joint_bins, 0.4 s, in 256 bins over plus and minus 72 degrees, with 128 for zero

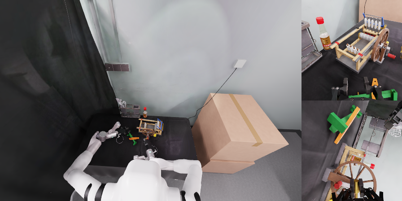R joints 52 27 -101 -102 -46 61 10, 463 36 98, 89 37 -28, 14 36 92, 9. L joints -37 56 48 -76 -48 4 -41, 537 216 130, 54 -75 -38, -81 -59 0, 35. Camera -54 -29 1213, 69 3 -73, 7 -100 3

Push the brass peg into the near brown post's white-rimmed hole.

91 82 174 187 124 123 77 0 128 128 128 128 128 128 128 131
